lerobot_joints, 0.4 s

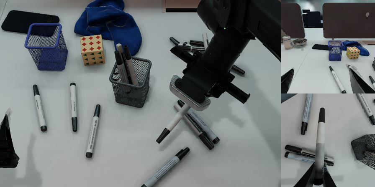R joints 21 115 104 -81 -22 -123, 332 -105 101, -22 34 -91, 62 77 13, 14. L joints 1 2 1 4 2 0, 247 291 159, 100 -3 -1, -3 -100 1, 88. Camera -24 -16 687, 53 3 -85, 1 -100 -2
{"right_j1.pos": 20.7, "right_j2.pos": 115.3, "right_j3.pos": 103.9, "right_j4.pos": -81.1, "right_j5.pos": -21.8, "right_j6.pos": -123.3, "right_grip.pos": 15, "left_j1.pos": 0.8, "left_j2.pos": 1.9, "left_j3.pos": 0.8, "left_j4.pos": 4.2, "left_j5.pos": 2.5, "left_j6.pos": 0.4, "left_grip.pos": 100}

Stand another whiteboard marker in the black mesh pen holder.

{"right_j1.pos": 36.0, "right_j2.pos": 109.6, "right_j3.pos": 112.6, "right_j4.pos": -82.5, "right_j5.pos": 2.9, "right_j6.pos": -128.0, "right_grip.pos": 0, "left_j1.pos": 0.8, "left_j2.pos": 1.9, "left_j3.pos": 0.8, "left_j4.pos": 4.2, "left_j5.pos": 2.5, "left_j6.pos": 0.4, "left_grip.pos": 100}
